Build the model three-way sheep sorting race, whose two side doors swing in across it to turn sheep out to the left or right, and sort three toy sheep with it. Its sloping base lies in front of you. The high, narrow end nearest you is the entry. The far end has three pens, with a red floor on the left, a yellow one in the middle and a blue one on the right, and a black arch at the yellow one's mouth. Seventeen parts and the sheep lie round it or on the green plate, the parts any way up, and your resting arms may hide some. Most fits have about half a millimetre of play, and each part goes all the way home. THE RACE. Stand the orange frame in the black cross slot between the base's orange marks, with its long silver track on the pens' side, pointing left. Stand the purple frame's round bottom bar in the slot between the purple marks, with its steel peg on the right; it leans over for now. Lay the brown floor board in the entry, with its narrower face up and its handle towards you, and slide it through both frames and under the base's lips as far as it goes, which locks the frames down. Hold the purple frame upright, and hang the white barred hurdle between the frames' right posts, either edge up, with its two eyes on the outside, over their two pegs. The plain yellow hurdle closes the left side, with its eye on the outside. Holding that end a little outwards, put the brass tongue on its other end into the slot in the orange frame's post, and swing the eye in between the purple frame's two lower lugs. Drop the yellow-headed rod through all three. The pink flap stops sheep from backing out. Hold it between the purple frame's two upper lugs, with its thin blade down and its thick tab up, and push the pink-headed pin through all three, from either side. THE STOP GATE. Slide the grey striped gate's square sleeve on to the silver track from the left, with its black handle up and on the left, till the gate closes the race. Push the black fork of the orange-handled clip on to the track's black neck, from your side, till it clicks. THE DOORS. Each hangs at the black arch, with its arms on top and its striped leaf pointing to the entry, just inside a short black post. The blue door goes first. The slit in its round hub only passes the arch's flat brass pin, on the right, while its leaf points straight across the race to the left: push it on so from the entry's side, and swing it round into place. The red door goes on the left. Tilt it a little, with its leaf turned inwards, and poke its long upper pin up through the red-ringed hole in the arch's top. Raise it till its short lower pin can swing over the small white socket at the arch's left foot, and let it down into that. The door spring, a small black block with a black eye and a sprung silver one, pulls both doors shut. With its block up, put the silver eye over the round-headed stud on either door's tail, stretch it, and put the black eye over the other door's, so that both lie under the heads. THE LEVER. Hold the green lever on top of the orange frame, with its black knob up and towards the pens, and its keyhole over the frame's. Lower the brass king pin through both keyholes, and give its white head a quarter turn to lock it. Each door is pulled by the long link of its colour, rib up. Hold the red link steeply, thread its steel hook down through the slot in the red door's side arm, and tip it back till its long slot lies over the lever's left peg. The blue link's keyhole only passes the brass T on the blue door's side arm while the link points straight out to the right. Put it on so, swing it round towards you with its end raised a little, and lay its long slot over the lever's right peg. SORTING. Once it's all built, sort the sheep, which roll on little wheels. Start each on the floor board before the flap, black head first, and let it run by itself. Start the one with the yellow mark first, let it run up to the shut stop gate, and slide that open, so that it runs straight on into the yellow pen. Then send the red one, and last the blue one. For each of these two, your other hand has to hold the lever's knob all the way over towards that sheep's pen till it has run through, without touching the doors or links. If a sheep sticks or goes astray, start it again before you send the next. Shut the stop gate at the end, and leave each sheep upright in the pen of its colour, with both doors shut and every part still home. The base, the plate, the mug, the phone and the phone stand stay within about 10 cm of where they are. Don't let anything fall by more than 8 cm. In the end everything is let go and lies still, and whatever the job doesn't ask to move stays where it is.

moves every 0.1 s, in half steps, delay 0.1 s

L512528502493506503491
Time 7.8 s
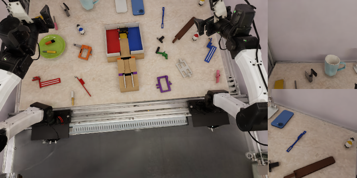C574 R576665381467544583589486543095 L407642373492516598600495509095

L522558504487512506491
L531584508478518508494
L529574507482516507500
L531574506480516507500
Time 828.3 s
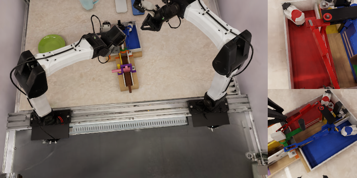C574 R509679377436576509534517592024 L471703367500582558600497505024

L509504498
L507504497
L502504498
hold
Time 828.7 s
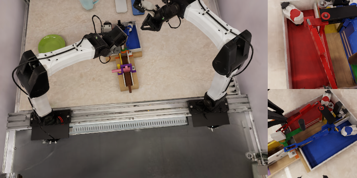C574 R509679377436576509534517592024 L472703367498582557600498505024

hold
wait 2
L492502499496496499500
L483506495490492498500
L489488482490496498500
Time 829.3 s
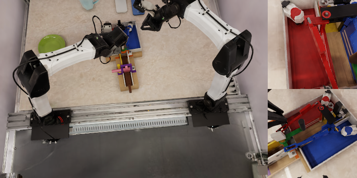C574 R509679377436576509534517592024 L472703367498582557600498506024

L498470469492502499500
L494446464494514499500
L484426465496522497500
L451408469501530496500
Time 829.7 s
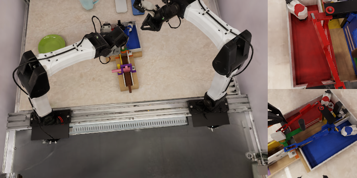C574 R509679377436576509534517592024 L471702364496583555600501507024

L422396473505534495500
L419422475504532499500
L430450485502526500500
L457480488500524502500
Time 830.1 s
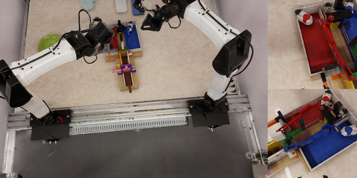C574 R509679377436576509534517592024 L461687361504581558600498495024

L474502485497522504500
L480500488498518502500
L483488493501516496500
L483480495503514494500
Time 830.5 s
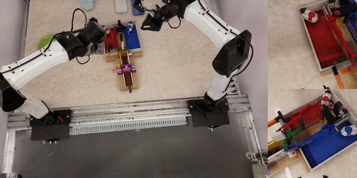C574 R509679377436576509534517592024 L457686359505582557599502488024

L481482492503514494500
L483484493503512494500
L489488496503510494500
L494490499503508494500
